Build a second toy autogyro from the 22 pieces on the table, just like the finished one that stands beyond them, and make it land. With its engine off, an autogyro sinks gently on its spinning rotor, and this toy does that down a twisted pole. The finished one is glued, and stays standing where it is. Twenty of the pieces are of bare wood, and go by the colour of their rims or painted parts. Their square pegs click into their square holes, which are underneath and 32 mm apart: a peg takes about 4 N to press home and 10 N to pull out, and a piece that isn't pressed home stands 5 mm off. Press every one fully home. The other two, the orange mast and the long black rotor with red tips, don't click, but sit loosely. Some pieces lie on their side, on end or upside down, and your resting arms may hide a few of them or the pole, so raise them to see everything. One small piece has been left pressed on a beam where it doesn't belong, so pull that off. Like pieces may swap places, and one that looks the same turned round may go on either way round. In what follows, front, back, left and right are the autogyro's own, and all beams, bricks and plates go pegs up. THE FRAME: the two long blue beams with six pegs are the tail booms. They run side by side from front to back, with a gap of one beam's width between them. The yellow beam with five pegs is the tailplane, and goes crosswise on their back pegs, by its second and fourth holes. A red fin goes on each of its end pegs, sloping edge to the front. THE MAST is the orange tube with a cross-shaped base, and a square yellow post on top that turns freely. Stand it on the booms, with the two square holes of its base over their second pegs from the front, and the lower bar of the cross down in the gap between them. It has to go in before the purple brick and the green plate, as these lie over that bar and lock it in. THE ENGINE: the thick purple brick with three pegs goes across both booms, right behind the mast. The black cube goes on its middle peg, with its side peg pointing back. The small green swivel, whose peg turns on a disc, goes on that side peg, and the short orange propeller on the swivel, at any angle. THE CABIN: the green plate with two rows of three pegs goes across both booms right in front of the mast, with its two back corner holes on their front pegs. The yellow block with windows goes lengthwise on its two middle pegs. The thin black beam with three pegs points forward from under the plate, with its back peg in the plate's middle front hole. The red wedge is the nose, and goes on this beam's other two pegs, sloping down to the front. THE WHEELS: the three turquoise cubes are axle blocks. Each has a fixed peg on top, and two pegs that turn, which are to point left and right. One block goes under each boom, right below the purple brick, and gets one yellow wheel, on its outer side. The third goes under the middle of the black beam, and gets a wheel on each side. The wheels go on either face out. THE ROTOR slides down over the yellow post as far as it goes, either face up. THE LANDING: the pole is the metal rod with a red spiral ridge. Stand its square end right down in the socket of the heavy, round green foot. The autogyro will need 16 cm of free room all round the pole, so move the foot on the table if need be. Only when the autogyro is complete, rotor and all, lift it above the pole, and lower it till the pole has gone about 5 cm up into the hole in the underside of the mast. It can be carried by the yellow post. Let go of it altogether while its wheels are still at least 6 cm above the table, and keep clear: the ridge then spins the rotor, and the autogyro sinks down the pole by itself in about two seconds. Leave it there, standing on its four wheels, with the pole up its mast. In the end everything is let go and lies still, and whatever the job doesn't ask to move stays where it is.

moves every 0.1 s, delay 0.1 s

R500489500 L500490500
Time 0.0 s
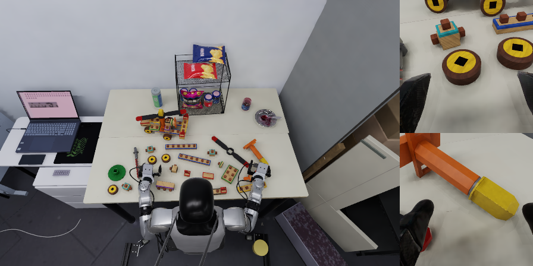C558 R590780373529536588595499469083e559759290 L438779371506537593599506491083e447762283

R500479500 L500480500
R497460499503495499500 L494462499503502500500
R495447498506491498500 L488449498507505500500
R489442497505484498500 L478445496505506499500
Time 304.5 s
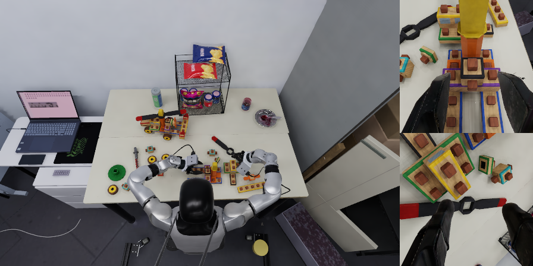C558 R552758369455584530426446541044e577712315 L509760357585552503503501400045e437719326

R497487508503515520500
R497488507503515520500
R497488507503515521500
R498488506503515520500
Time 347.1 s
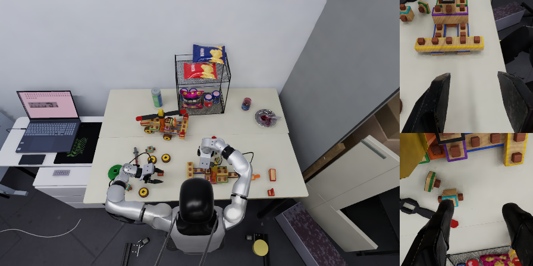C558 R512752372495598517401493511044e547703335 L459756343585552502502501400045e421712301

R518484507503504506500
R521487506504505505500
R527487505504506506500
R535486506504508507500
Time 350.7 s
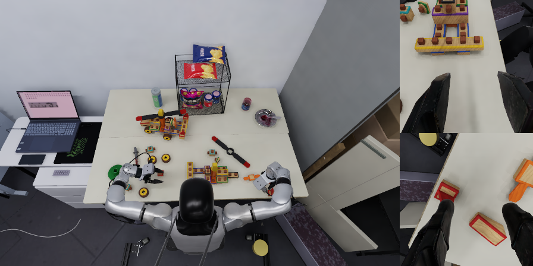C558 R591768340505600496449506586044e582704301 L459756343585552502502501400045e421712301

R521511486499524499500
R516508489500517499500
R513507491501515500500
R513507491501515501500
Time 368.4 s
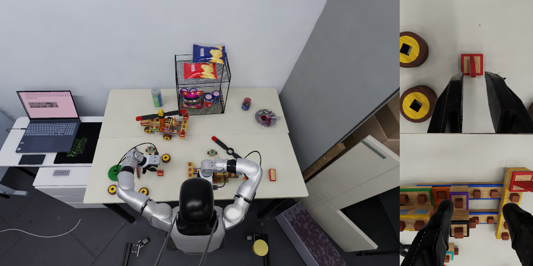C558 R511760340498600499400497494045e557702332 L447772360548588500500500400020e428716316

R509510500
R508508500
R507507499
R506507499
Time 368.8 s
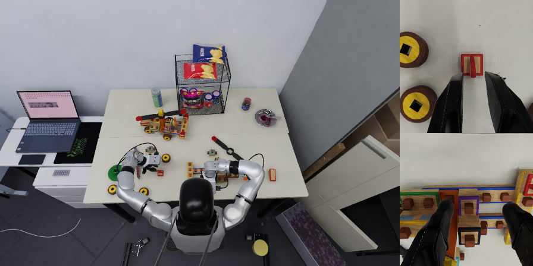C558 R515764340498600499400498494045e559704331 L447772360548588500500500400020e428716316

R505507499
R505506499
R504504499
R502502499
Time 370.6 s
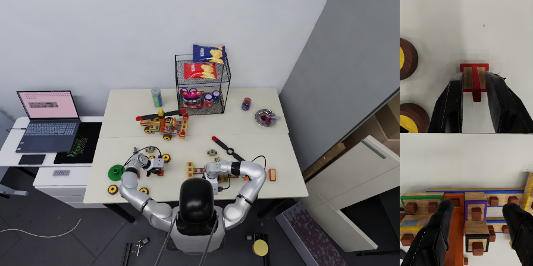C558 R517766340497600499400497493045e561705330 L451781360548588500500501400020e430720318

L500503499
L500503498499500500480
L499503499499500500480
L500502499499500500491
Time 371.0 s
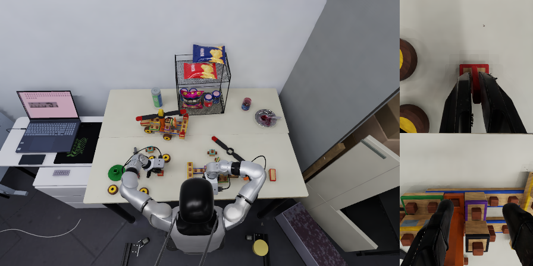C558 R517766340497600499400497493045e561705330 L451782360548588500499500400007e430721318

L500502499499500500495
L500502499500499500495
L500502499500499500495
L501491499
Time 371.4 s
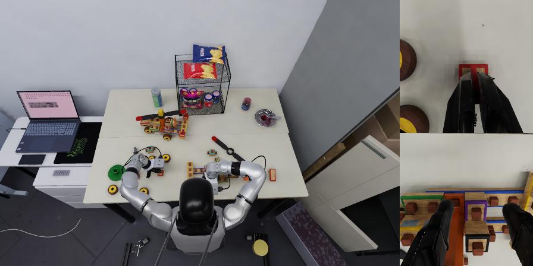C558 R517766340497600499400497493045e561705330 L451782360548588500499500400005e430721318

L501481499
L515477502498503499495
L530477507498505498495
L538480510497506498495
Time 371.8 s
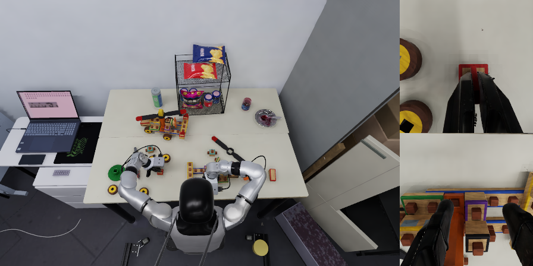C558 R517766340497600499400497493045e561705330 L452777361547588499499499400005e429718318

L527485507499504498495
L526487508
L532485509500501498495
L541482512
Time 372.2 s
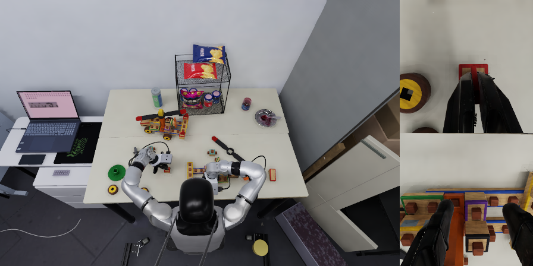C558 R517766340497600499400497493045e561705330 L462774363548588494496496400005e433716322

L529486509
L529488509501499499495
L534487511
L539486512502498499495e516500512
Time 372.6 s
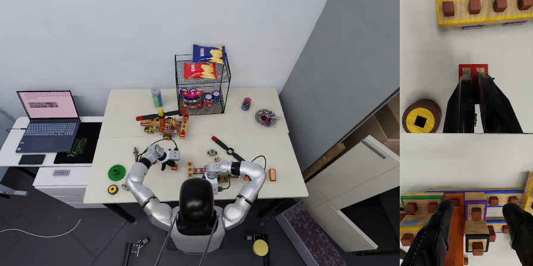C558 R517766340497600499400497493045e561705330 L473772366548588493496495400005e437715326

L529487509502498499495e511501508
L523490509504497499495
L521493508504498500495
L521494507504499499495
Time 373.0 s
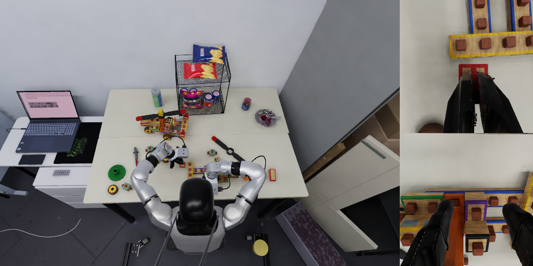C558 R517766340497600499400497493045e561705330 L483770368548588496500495400005e441716329

L518492507503499499495
L517491507503499498495
L515491506503499498495
L513491506503500498495
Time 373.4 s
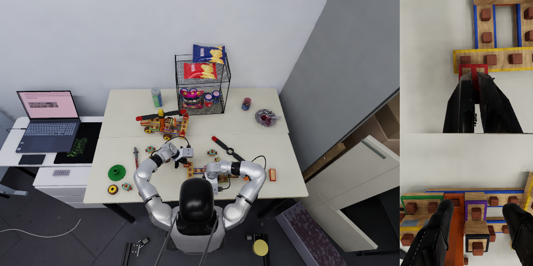C558 R517766340497600499400497493045e561705330 L488771369548588498502497400005e444716331

L513491506503500499495
L514491505503500499495
L511491505503499499495
L508491504503500498495
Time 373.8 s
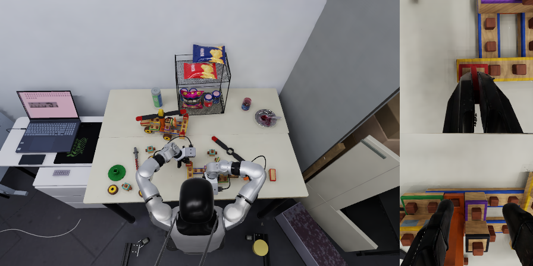C558 R517766340497600499400497493045e561705330 L490771370547588500504498400005e446716332

L507491503503502498495
L507491502502502498495
L506491502502502498495
L506491502502502498495
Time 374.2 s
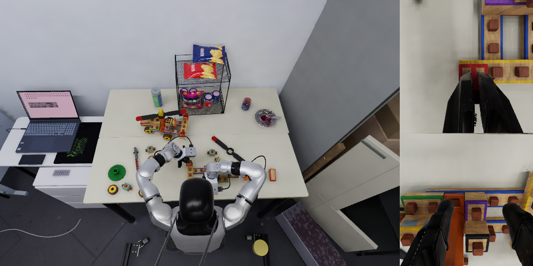C558 R517766340497600499400497493045e561705330 L491771371547588501505499400005e446716332

L505492502
L503495502
L502497500
hold
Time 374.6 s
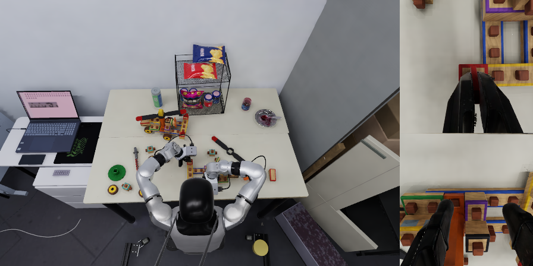C558 R517766340497600499400497493045e561705330 L492769372548587502504500400005e446716332

hold
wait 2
L498502499
L498503498500498500495
L498504497
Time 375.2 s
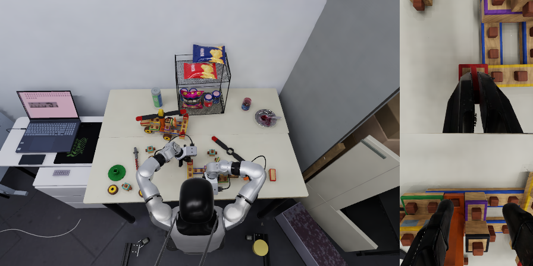C558 R517766340497600499400497493045e561705330 L492769371549587502504501400005e446715332

L498506498
L498506498
L498506499
L499505498
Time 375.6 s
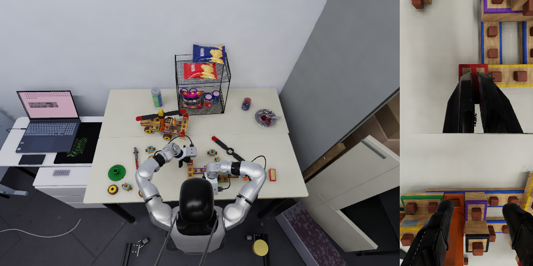C558 R517766340497600499400497493045e561705330 L492769371549587503505501400005e446716332

L499504499
L499503499
L499503499
L500503498
L499503499
L499502499
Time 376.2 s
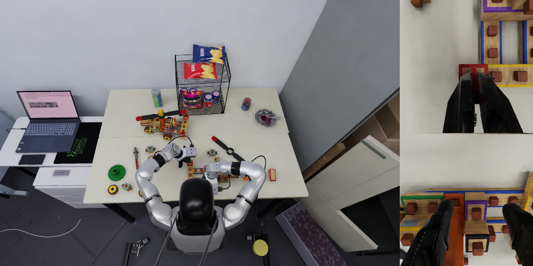C558 R517766340497600499400497493045e561705330 L492770371549587503505500400005e446716332

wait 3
L499501501
L499502501
L500503500
L500503500
L500502501
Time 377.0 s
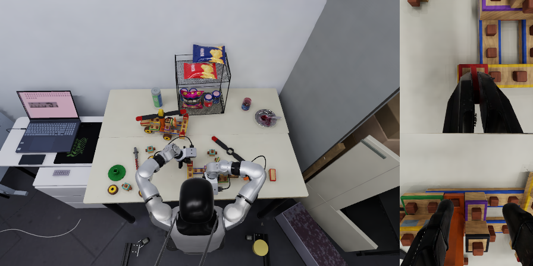C558 R517766340497600499400497493045e561705330 L492771370549587502505500400005e446716332

L499502502
L499502502
L500502502
L501502501
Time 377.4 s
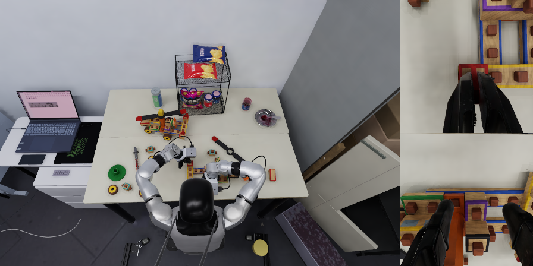C558 R517766340497600499400497493045e561705330 L492771371550587502505500400005e446717332

L501502500
L501502499
L501502498
L500502499
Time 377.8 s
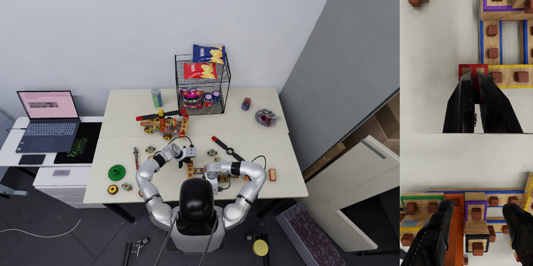C558 R517766340497600499400497493045e561705330 L492771371550587502505500400005e446717332

L499502498
L498502499
L497502500
L498503501
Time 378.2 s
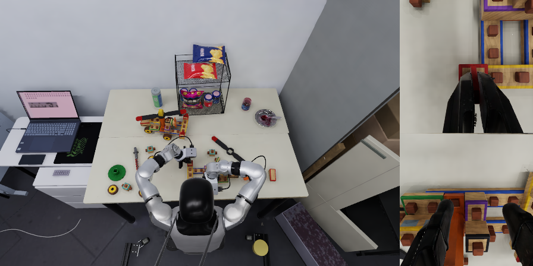C558 R517766340497600499400497493045e561705330 L492771371549587503505501400005e445717332

L498503501
L499504501
L500505499
L501504499
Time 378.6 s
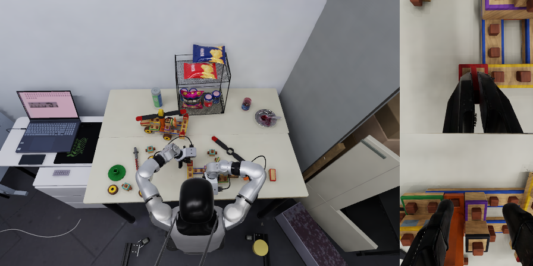C558 R517766340497600499400497493045e561705330 L492771371549587503505501400005e446717332

L501502499
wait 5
L500503499
L500506498499500500495
L500507498
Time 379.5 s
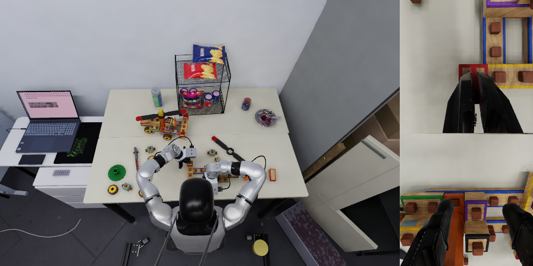C558 R517766340497600499400497493045e561705330 L492773371549587503506501400005e446718332

L499509498498500501495
L499510497
L499508497
L499507497
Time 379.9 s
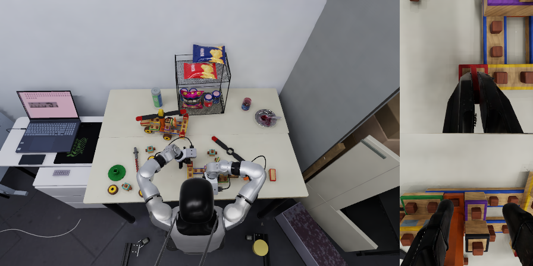C558 R517766340497600499400497493045e561705330 L492774371549587503506500400005e446718332

L499507497
L499507497
L499507497
L499507497
L498507497
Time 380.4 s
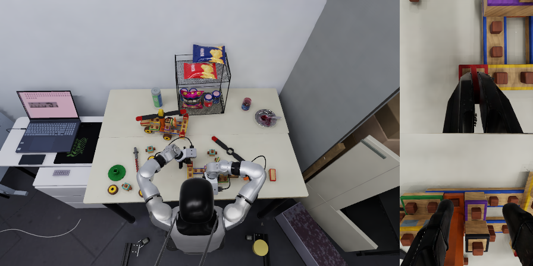C558 R517766340497600499400497493045e561705330 L492774371549587502505500400005e446718332

L498506497
L499507496
L499507496
L498507497
L498507497
L498506497
R507487496499503501500 L499504497
R513474492498506502500 L499502498
R515465488497508504500 L499500499500500501495
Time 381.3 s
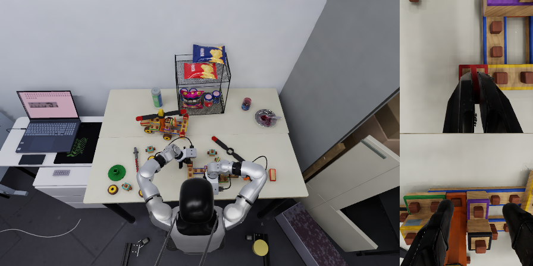C558 R519764340497600499400497496045e563704329 L492774371549587502505500400005e446718332

R508476489497504503500
R511478490497508503500 L500500500
R517475491497513503500 L500498500
R517477492498513503500
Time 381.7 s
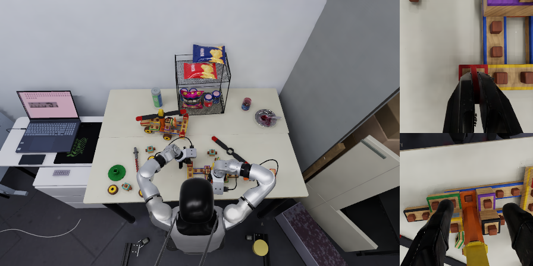C558 R524754337493600498400493507045e569699321 L492774371549587502505500400005e446718332

R515482492497514504500 L500498500501500500515
R516484494497516506500 L500498501501500500515
R518484496498520507500 L497490501501500500511
R516487496498520507500 L493482502
